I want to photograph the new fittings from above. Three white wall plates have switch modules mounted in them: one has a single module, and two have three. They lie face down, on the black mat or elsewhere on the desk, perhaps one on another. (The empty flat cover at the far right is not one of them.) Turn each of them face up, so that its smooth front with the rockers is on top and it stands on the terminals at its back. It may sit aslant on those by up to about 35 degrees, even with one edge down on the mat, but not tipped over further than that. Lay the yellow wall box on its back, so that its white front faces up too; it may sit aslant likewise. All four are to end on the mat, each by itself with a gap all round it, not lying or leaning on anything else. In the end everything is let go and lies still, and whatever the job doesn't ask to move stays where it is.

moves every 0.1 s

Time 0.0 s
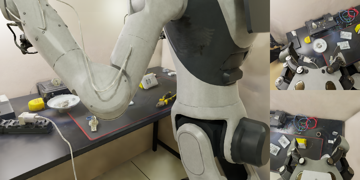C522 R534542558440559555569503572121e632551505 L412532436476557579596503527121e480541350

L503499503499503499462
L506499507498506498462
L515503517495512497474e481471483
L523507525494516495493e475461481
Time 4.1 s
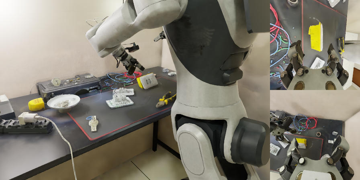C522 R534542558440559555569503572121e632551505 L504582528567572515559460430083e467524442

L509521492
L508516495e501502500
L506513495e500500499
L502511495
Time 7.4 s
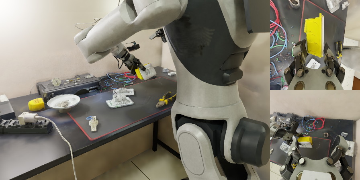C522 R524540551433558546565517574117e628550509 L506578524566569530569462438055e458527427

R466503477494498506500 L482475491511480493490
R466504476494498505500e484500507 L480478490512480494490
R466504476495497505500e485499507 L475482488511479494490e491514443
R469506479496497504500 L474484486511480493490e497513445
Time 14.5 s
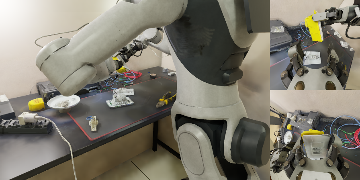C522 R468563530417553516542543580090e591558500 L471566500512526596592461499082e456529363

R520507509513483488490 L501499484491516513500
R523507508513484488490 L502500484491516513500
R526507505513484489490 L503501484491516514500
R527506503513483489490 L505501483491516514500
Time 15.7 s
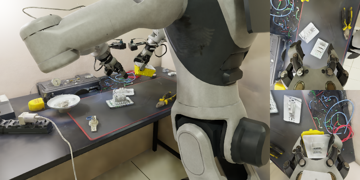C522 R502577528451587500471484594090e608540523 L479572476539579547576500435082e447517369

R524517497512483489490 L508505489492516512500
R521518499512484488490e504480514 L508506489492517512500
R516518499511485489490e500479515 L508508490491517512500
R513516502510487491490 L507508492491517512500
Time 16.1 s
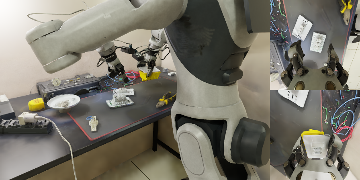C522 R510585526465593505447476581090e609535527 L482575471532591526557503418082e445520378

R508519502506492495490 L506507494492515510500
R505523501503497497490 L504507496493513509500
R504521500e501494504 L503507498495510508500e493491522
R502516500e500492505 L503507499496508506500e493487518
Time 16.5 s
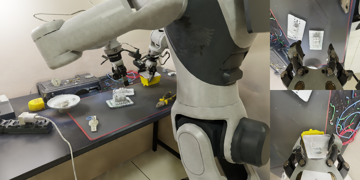C522 R511593525468594506442475577090e609534527 L483578469524596513542501409082e444520387

R502508506 L500507498497505504500
R502506505 L500507499498502502500
R501503503 L500505500
R501502502 L500502501e497493502
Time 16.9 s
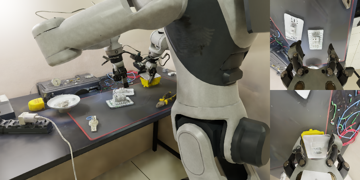C522 R511594526468594507442475577090e609534528 L484580469522597510539500408082e443518389

R501501502 Le497493501
R501501502 L497500500
R501501502
R501501502
R501500502
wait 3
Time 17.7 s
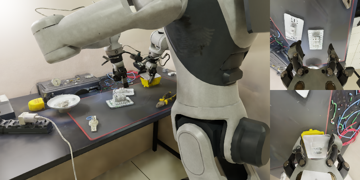C522 R511595526468595507442475578090e609534528 L483581469522597509539500408082e442517390

hold
R500502500
R500504500
R500505500
R500505499
R500506499e499495503
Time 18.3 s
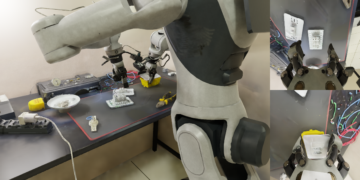C522 R511595527467594507443474578090e609534528 L483581469522597509539500408082e442517390

R500500500
R500500500500500500490
hold
hold
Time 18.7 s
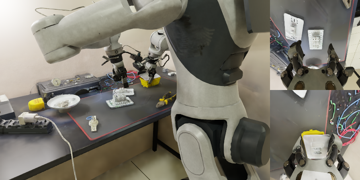C522 R510595527467594508443474578089e609532528 L483581469522597509539500408082e442517390

hold
hold
R500501499500500500532 L501504500500501499484
R500501499500500500532 L501508500500501499484
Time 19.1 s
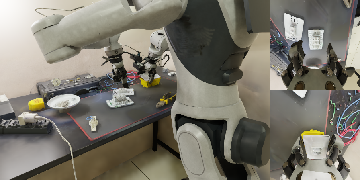C522 R510596527467594508443474578105e609532528 L483581469522597509539500408072e442517389

R500500499500500500525 L502514500500500499490
R500500499500500500507 L504518500e499497502
R500492500 L505520499e498496502
R500485500e500489506 L501519499
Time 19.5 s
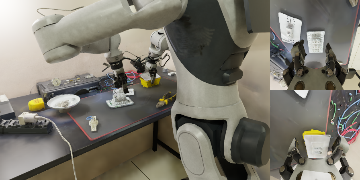C522 R511594526467594507443475578120e609532529 L484589469522597510539500408067e442517390

R499477502e499485508 L501516500
R500477503 L503513499
R499480502 L503510500
R499483502 L503508500
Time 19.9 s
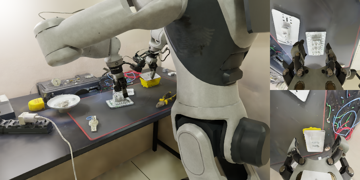C522 R511586526467594507443474578120e609527531 L483593469522597510539500408067e443519390

R499486502e499486506 L503507500e498496502
R499488502e499485507 L503506500e498495502
R500490502 L500504500
R500492501 L500503500
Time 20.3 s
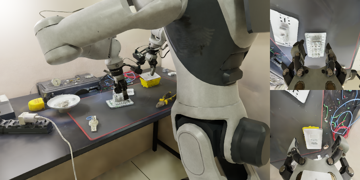C522 R510582527467594507443474578120e609523533 L484595469523597509539500408067e443518391

R500494501 L501502500
R500494501e499488505 L502503500
R500494501e499486505 L502503500
R500493503 L502503500e498495503
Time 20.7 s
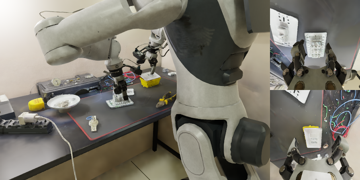C522 R511581526467594507443474578120e609520534 L483596468522597509539500408067e443518391

R499495502 L503502501e497493503
R500498501
hold
hold
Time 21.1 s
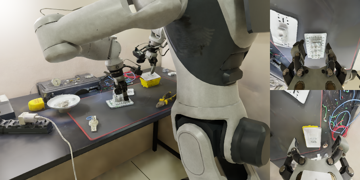C522 R510580527467594507443474578120e608519534 L484597468523597509539500408067e442517392

hold
R500499500500500500487 L501500500501501500460
R500499500500500500487 L501500500501501500460
R500499500500500500492 L501500499500500499460
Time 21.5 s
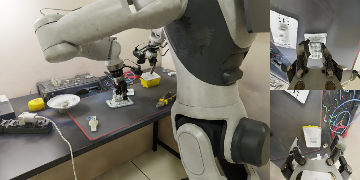C522 R511579527467594507443474578109e608519534 L484597469523597510538500408034e442517392

L500500500500500499476
L500500500500500500479
L499500500500500500479
L499500500500500500479
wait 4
R499498499497501500500 L500491500
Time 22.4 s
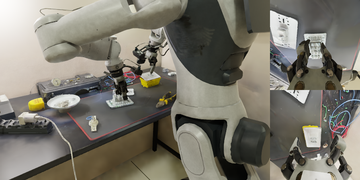C522 R511579526467594506443475578108e608519534 L484597468523597509538500408033e442516391

R498496499495502500500 L500483500
R496494499491504500500 L499471502500497497490
R495492497487506499500 L498464502500494493490
R491491496485507499500e492489504 L493468503500489488490
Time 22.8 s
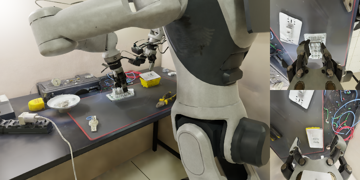C522 R510577525468595496447486584108e608519535 L484587468529595510543496410033e441512390

R488490494483508500500e491488504 L492476502500485484490
R487490494484508500500 L488480502499484484490
R485490492483508500500 L487481502498484483490
R482489489482508499500 L485481503498484483490
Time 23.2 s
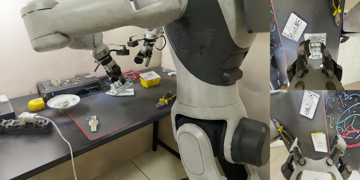C522 R504572520467590473458512590108e603516535 L481576469551584518561480423033e440508382

R482490488483508499500 L482482503498484483490
R480490485483508500500 L481482503499484483490
R480490484482508499500e484497499 L480483503499483483490
R478490484482508499500e483497499 L479484503498483483490
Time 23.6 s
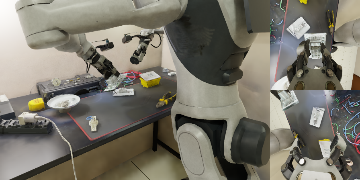C522 R497567514464582455468534588108e598517535 L475569471564571529569463437033e441505377

R477490486483508499500 L479485503498484483490
R477490483483508499500 L479486502498484483490
R476490481482508499500 L478487502498484482490
R475489480482508500500 L477488502498484482490
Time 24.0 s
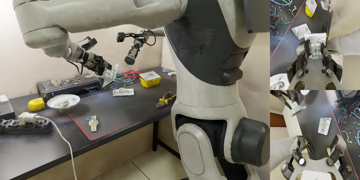C522 R487562506458567439479559578108e591519533 L465561473573551546568441457033e442504373

R475490480482508500500 L477490502497484483490
R476490480482507499500 L478490501498485483490e504506493
R476491480482507499500 L478490501498485483490e504507492
R476491480482508499500 L478491502498484482490
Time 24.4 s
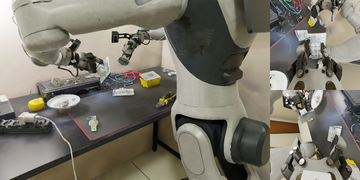C522 R477556498451550429488577562108e585524529 L456556474571533562559423474033e443505370

R477492480482508499500 L478491502498484482490
R477492480482508499500 L480493502498484483490
R478493480482508499500 L481494501498485483490
R480494481481507499500 L483494501498485482490
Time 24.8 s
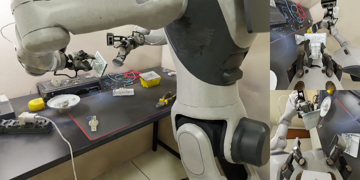C522 R468552491442530424495591541108e582530525 L447552475561517577541410487033e444505367

R481495482481507499500 L483495501497484482490
R482496483482508499500 L487496501498485482490
R483496483482508499500 L489496501498485482490
R486497485483507499500 L492498500498487484490
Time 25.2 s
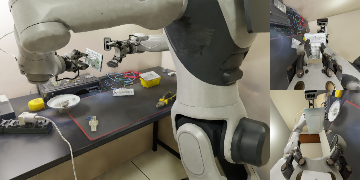C522 R462550486435513426499598519108e580536520 L440550476546506588520402496033e445504363

R489498486485506500500 L495498499499489486490e505499489
R491498488489504500500 L498499500499491489490
R492499487491503499500 L498498500499493491490
R493499490495502499500 L499498500500496494490
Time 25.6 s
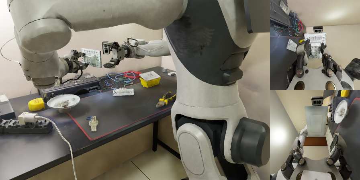C522 R457548481429501429500600501108e579541516 L437549476533501594503400500033e447503360

R495500491 L500498501500498497490
R497500495
R499501497
hold
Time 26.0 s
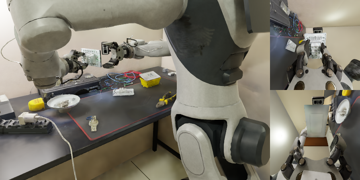C522 R456548480429500429500600500108e579542515 L437549476532501595502400500033e447503360

hold
hold
hold
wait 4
R493502494499498500500
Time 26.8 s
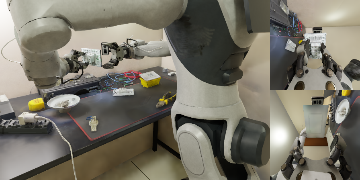C522 R456549479430500429500600500108e578542514 L438549476532501595501400500033e447503360

R488503489498497500500
R489501490
R492499492
R494499492
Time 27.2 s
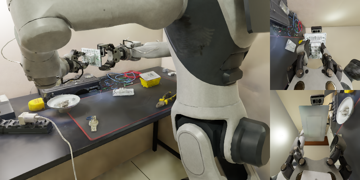C522 R452549475431499428501600498108e573541512 L438549476532501595501400500033e447503360

R494500492
R495500494
R496500495
R497500496
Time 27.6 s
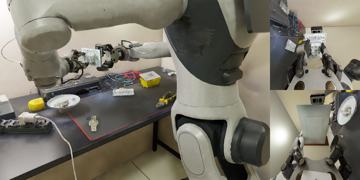C522 R450549472431499427500600499108e572541510 L438549476532501595501400500033e447503360

R497500496
R496501495
R497501496
hold
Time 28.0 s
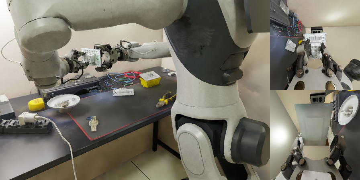C522 R449549470431499427500600499108e571541510 L438549476532501595501400500033e447503360

hold
hold
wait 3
R500500501500500500460
R500500500500500500460
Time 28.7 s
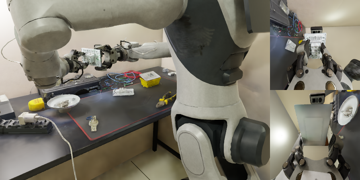C522 R449549470431499428500600498089e571541510 L437549476532501595501400501033e447503360

R500499500500500500465
R501502499501500500478
R501502499501500500478
R500502500500499499478
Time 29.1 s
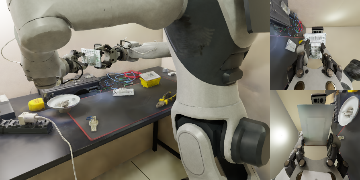C522 R449549471431499428499600499082e571541510 L437549476532501595501400501033e447503360

R500502500
R500502500
R500502500
R500502500
R501502500
R501503500
R500503500
R500503500
